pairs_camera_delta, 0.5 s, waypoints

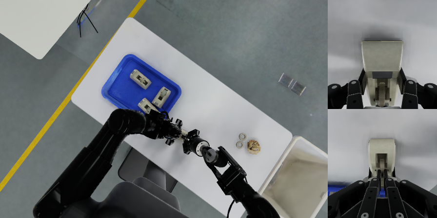R 107 148 926, -38 -16 91, -45 89 -4, 8. L 75 133 969, 30 19 93, 45 -89 4, 50. Camera 1003, 0 -3 -100

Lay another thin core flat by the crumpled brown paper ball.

R: position x=+3 y=-5 z=-16 rotation rx=+0.2 ry=+0.1 rz=-0.8 grip=-8 | L: position x=+0 y=+0 z=+0 rotation rx=-0.2 ry=+0.0 rz=-0.8 grip=-43
